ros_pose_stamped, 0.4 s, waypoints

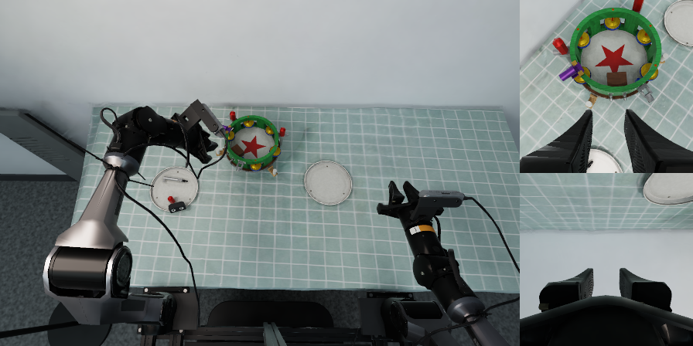R 293 -295 171, 92 0 -39, 0 100 0, 29. L 391 186 208, 33 -42 -84, -80 -60 -1, 29. Camera 36 50 851, 39 1 -92, 2 -100 0
right_pose: {position: {x: 0.2927, y: -0.2952, z: 0.1708}, orientation: {x: -0.001, y: 0.833, z: 0.002, w: 0.553}}
right_gripper: {position: 0.0294}
left_pose: {position: {x: 0.3905, y: 0.1863, z: 0.2084}, orientation: {x: 0.857, y: -0.432, z: 0.254, w: 0.120}}
left_gripper: {position: 0.0288}

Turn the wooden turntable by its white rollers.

right_pose: {position: {x: 0.2926, y: -0.2953, z: 0.1707}, orientation: {x: -0.002, y: 0.833, z: 0.002, w: 0.553}}
right_gripper: {position: 0.0300}
left_pose: {position: {x: 0.4190, y: 0.1909, z: 0.1490}, orientation: {x: 0.821, y: -0.500, z: 0.235, w: 0.141}}
left_gripper: {position: 0.0295}
